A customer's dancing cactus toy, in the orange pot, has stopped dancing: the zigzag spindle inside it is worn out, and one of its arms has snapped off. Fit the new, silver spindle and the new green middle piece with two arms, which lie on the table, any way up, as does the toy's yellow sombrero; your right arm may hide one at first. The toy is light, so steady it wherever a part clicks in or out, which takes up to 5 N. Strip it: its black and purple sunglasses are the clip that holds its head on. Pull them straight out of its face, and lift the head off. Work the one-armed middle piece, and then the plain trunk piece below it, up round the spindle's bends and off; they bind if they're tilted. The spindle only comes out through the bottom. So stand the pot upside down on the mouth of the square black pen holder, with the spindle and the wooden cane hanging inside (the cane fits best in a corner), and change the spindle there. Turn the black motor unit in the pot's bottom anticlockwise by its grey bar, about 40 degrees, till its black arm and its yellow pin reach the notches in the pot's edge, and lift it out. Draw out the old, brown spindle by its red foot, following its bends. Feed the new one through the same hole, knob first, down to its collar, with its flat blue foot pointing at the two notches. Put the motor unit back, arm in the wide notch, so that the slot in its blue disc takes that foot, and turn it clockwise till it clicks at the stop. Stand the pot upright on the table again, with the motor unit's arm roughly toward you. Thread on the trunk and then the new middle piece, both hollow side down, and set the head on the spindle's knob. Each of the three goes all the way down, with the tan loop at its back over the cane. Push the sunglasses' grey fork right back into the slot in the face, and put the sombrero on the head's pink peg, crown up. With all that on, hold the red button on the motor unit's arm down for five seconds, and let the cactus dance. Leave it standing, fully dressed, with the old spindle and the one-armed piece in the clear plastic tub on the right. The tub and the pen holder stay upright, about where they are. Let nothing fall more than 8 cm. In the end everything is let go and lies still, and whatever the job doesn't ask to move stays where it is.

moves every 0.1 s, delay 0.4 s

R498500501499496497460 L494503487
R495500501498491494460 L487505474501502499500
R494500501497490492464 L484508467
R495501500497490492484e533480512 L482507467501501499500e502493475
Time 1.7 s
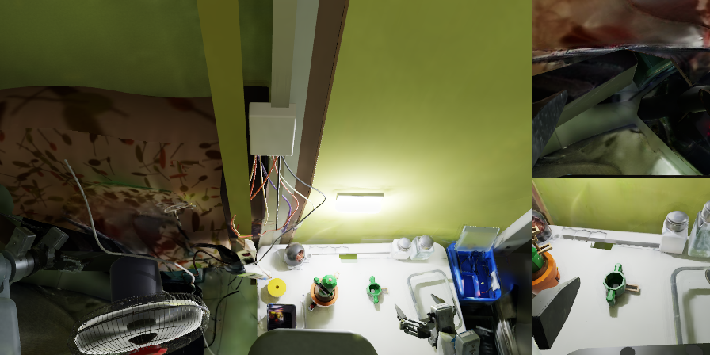C560 R594785322481560577597501523101e603730174 L372786358529582550585502447101e380731234

R493500501497489492495e535477514 L483507467e501489475
R495501501497490492500 L481508466500501500500
R495500501497490492500 L485508466501502499500
R494500500497489492500 L484508466
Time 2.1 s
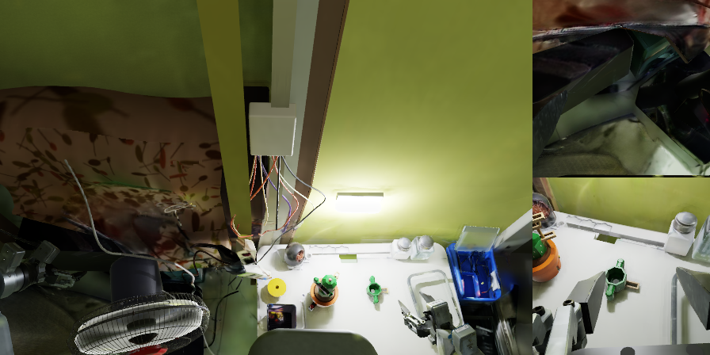C560 R592785323477565573593493536057e611727178 L367788347532580550583502445101e382732227

R494499501497490492500e528479519 L485508468500501499500e502487480
R494500501497490492500e529477522 L488508468501502499500e501483479
R493500501496489492500 L489511464
R495501500497490493500 L492510466500501499500
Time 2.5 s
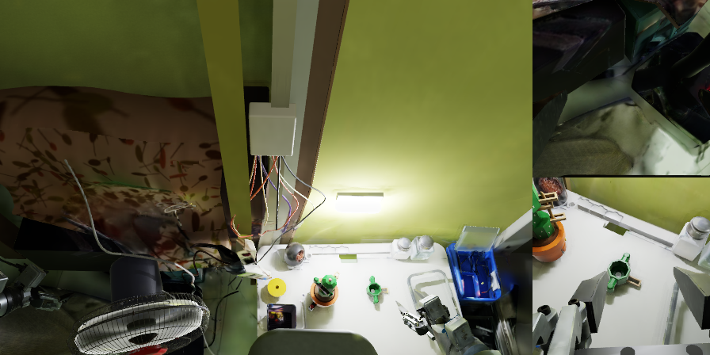C560 R590785323474570566585484550057e623720184 L361791333533580550582502443101e384730218

R495499501498490492500 L496509467501502499460e505489481
R494500501497489492500e522481525 L498510466501502499460e505484479
R493499502497489493500e522480526 L498513465500502499462
R494501500497490493500 L501511467501502499482
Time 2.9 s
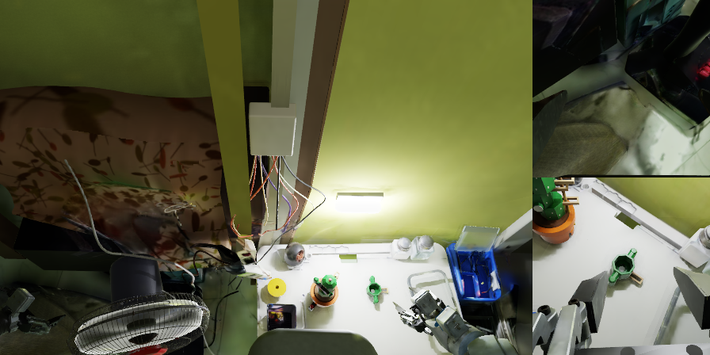C560 R588785324474576560576478561057e632713192 L358794322536579551580502441101e386727211

R496501500497490492500 L505511467501502499493e507487480
R495500501497490492500 L507511467501502499500e505482481
R495500502497490492500e515486527 L510513466500503499500
R494500501497490492500e514486528 L511514466500503499500
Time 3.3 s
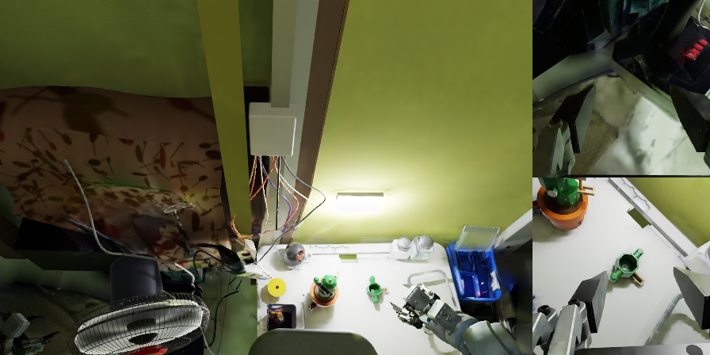C560 R585785324473580553563473573057e639707201 L358798309539577551578502438058e389723204

R495500501497490492500 L513513467500503499500e507487485
R494500501497490493500 L513513468501503498500e505482486
R495500501497490493500 L514514465500504498500
R496500502497490492500 L512514466500503499500
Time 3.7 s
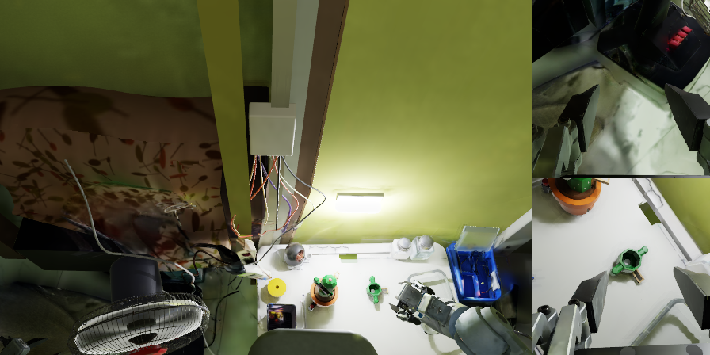C560 R583785324476585546549470582057e645703212 L361802296541575551576502435054e392720196

R495500502497489492500 L516513469501502499500
R493500502497488492500 L520512471501502498500e507484488
R495500502497491494500 L519510476501503498500e501480493
R493499503497490494500 L523510477500503498500
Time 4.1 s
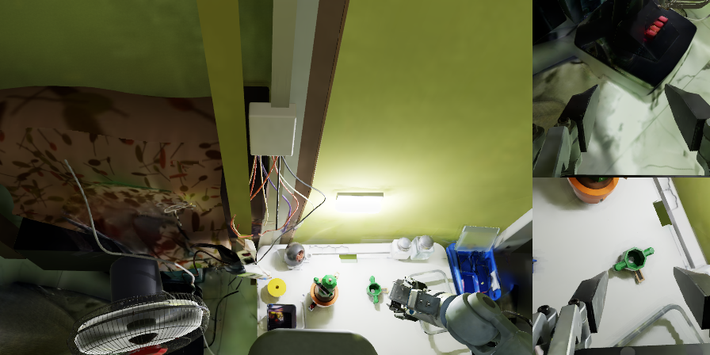C560 R580786325480590538530469590057e649699224 L367807282545574550572502431054e396715190

R492499504497488493500 L528510480501503497500
R492499505498490495500 L525508483501502498500
R492499505497490496500 L527506488502502498500e508493491
R490499504496488495500 L533506490502502497500e510493490
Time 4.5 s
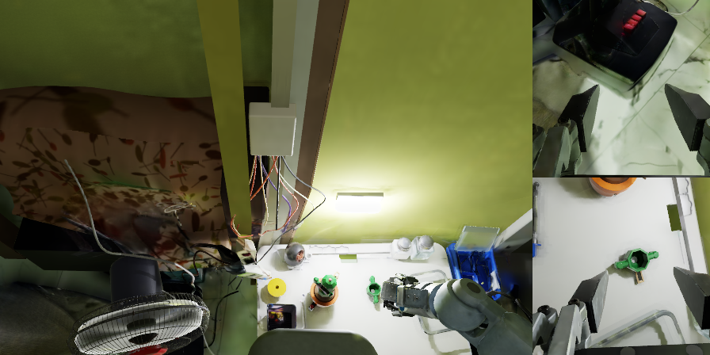C560 R578786325483593532515470594057e651697235 L374811273548572550570502429054e399712186

R491498506498489495500 L532506489501502497500
R490499505498489496500 L532504494502502498500
R488499504496488497500 L535503498502502498500
R488498506496489497500 L538503498502502497500
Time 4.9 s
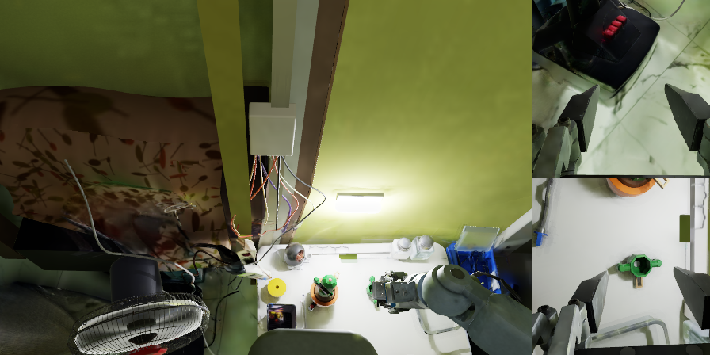C560 R574786326485596525497475597057e652694248 L385814267552569551568502427054e404711182

R489498507497489497500 L537503499502502497500
R488499506497488497500 L538503499502502497500
R488499506496488497500 L539502500503502497500e521511488
R486499507496488498500 L539502501503501497500e523513488
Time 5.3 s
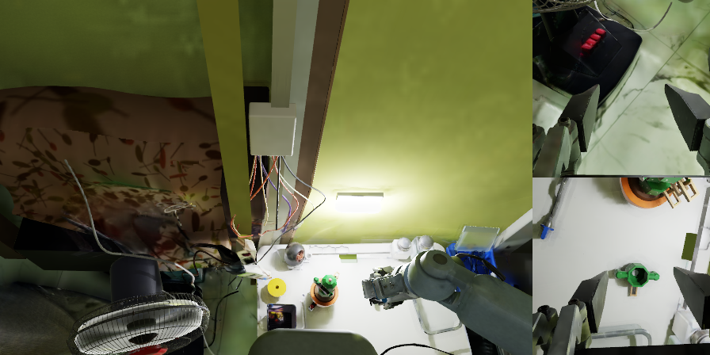C560 R569785327487598517477481595057e650691263 L400816265555566551567502425054e410711177

R484498507496488498500 L539501503503501497500
R484498507496489498500 L537501503503502497500
R480498508497488499500 L537499504503502496500
R477498509496488499500 L538497506503501496500e520510492
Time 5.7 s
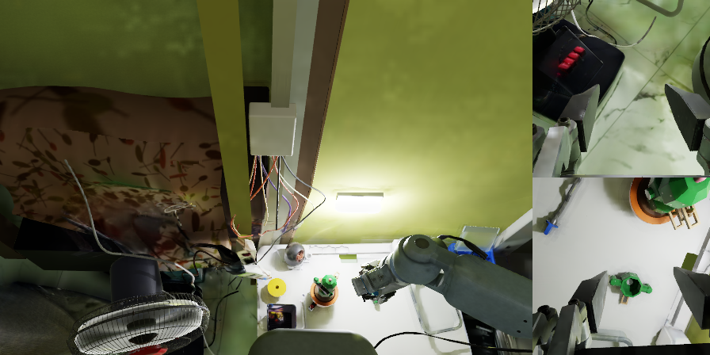C560 R563785328489599509459487591057e646688276 L414818264559562552565502424054e417713173

R478499508496489499500 L536496506503501497500e521510492
R477499510496488499500 L535493508503501496500
R474499509495487499500 L535491510503501496500
R475499509496489500500e472488532 L532492509503501496500
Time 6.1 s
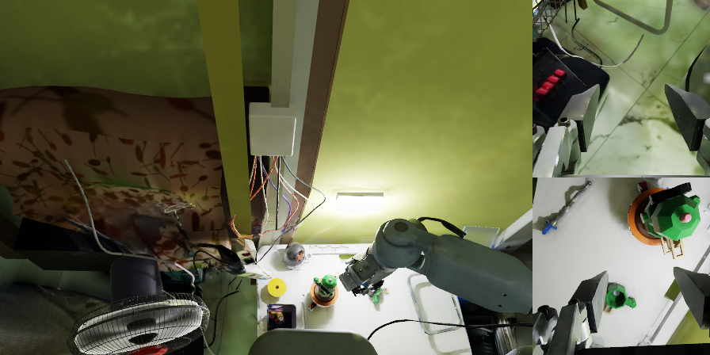C560 R556784330490599502446492584057e640685287 L427818265562558552564502423054e423715170

R488500506498495500500e484488516 L532489511504501496500
R500500505 L532487514504500496500
L531486514503500496500
L530485515503501496500e498497500
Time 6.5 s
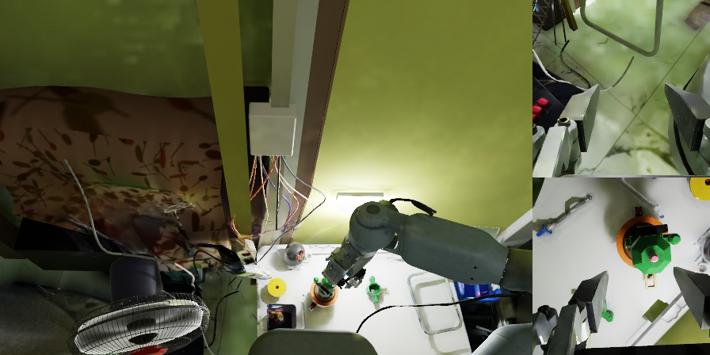C560 R545784333491599494431498572057e631683300 L441815268565553554563501422054e429717168

L530483516504501496500e495496501
L531482514503501495500
Re497491501 L530482514503501495500
Re497490501 L529481516504500495500
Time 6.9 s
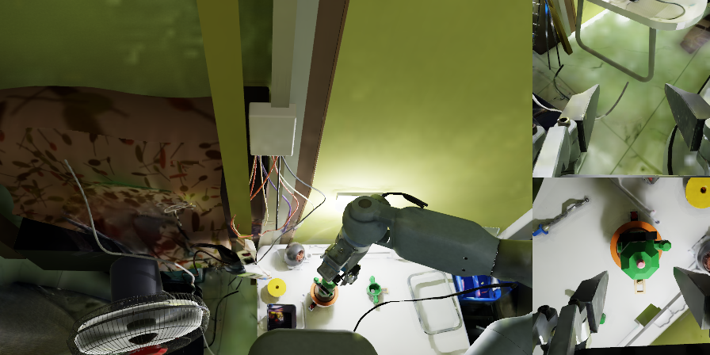C560 R544784334491599493429499571057e627680304 L452811273568547556563502422054e433718167

L529481517504500495500e495500502
L530481517504501495500e491500503
L531482515503501495500
L530482516503500496500
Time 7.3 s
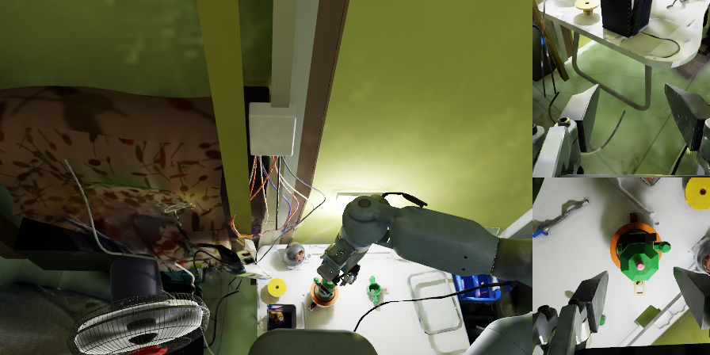C560 R544784334492599493429499571057e626679304 L465803280572539558562502422054e432718167

L530483518504501496500
L531485519504501496500e491512507
Re497493501 L530487519503500496500e489511508
Re497492501 L531490517502501496500
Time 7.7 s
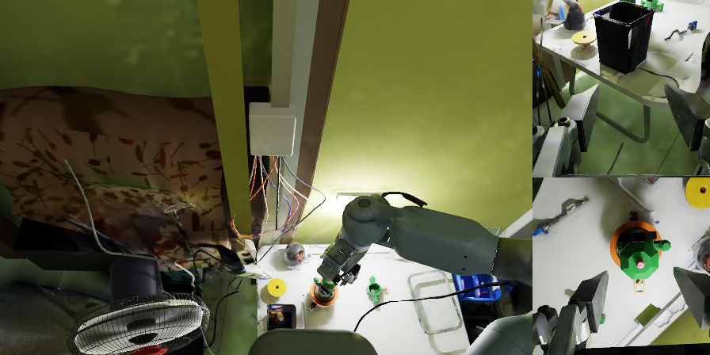C560 R544784334492599493429499571057e626678304 L476796287574532559562502422054e431720168

L531492520502501497500
L530492521503501497500
L531494522503501497500e496526514
L531498522502501497500e494528517
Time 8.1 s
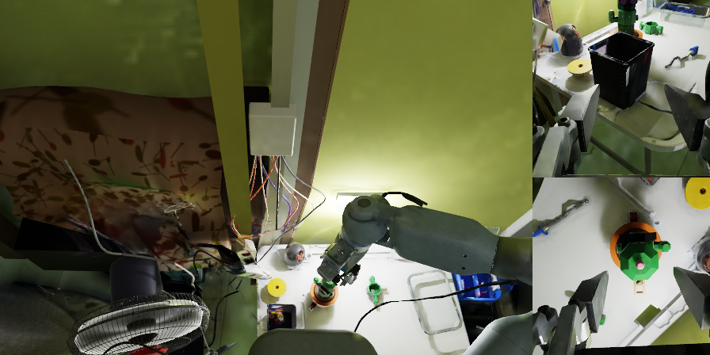C560 R543784334491599493429499571057e626677304 L487792293575527560562502421054e430724170

L531498521502501497500
L530499521
L530499522501501498500
L530499522502501497500e498530523
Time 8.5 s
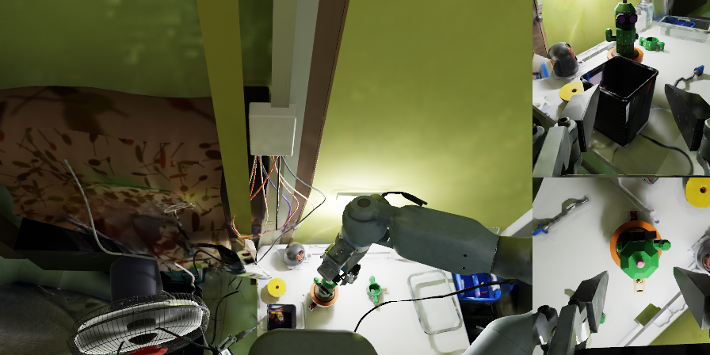C560 R544784334491599493429499571057e626676304 L500790303577522560561502421054e431736175

L530500522502501498500e497529525
L531502519501502498500
L528499520501501498500
Re498494500 L518500513
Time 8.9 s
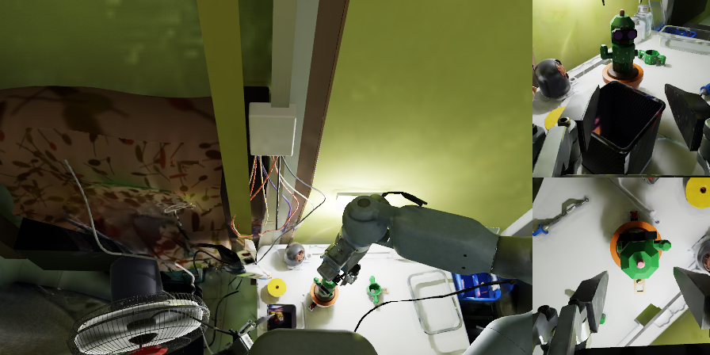C560 R544784334491599493429499571057e625676304 L510790311578519560560502420054e432747181

Re498494500 L515499511501500498500e493512517
L515501511e490512519
L515502509
L512501507501501499500
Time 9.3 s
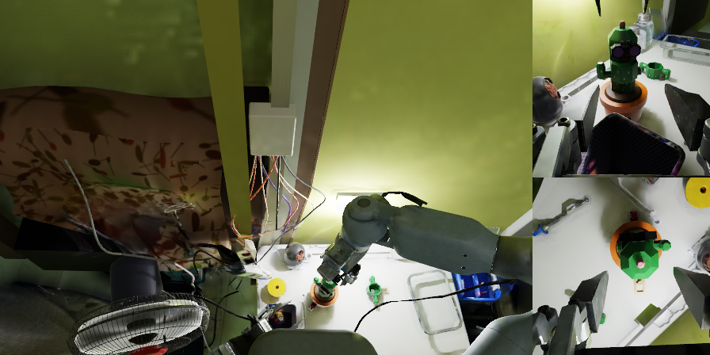C560 R543784334491599492429499571057e625676304 L522790319579516559559502419054e433757191

L509501507
L507501505e494506511
L507500504e491505511
L507501503
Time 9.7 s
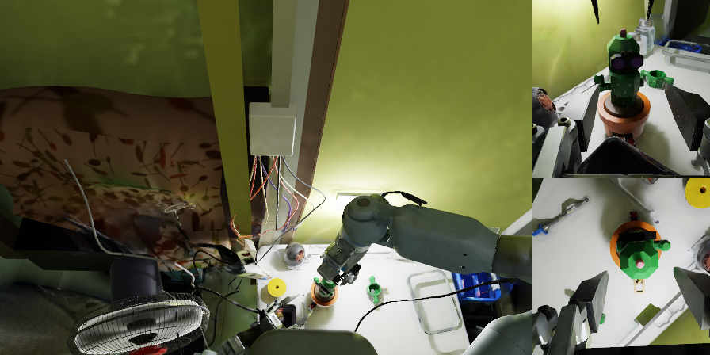C560 R544784334491599493429499571057e625675304 L526790323580515559559502419054e432761195

L506500504
L505500505
L505500503
L503501502e494502507
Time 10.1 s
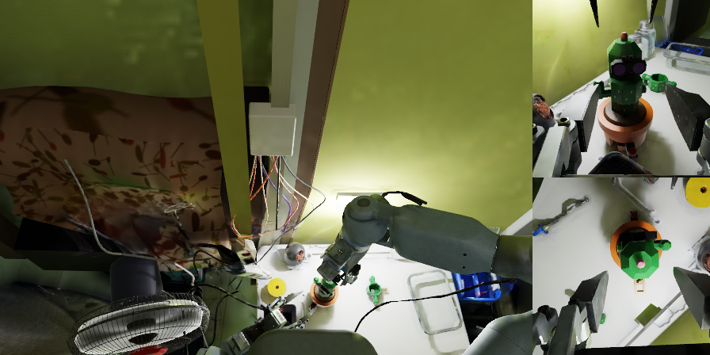C560 R544784334491599493429499571057e625675304 L529790325580514559559502419054e431763199

L501501501e493501506
hold
hold
hold
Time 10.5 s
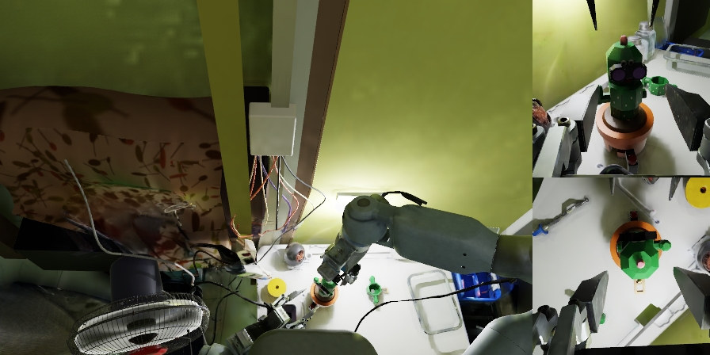C560 R544784334491599493429499571057e625674304 L531790326580514559559502419054e431765201

R499510499 L506501504
R498519498 L510502507
R499521497 L510501508501501499500
R500515498 L507502506e497506512
R500512500 L507502506e495505512
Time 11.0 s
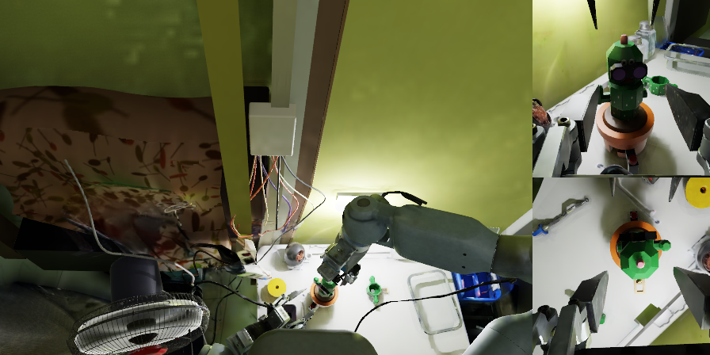C560 R543784334491599493429499571057e625675304 L531790326580514559559502419054e430765202

R500511500 L508501505
R500510499500501500500 L507501504
R501508499 L506501504
R501506499 L504501503
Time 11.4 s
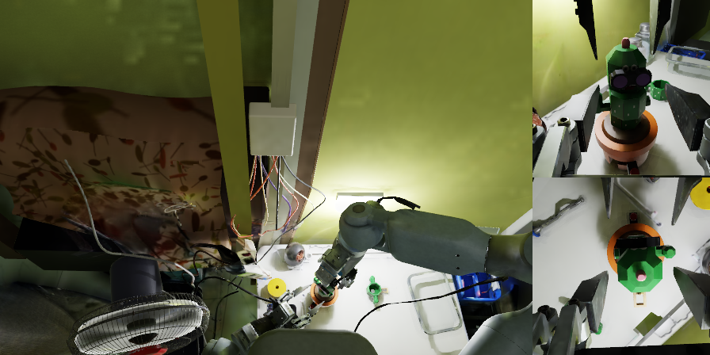C560 R542791334491599493429499570057e623678307 L535791330580513558558502419054e432768206

R501505500 L504501504e494502509
R501504500 L504501504e493503511
R500504500 L504501502
R500503500 L503501501
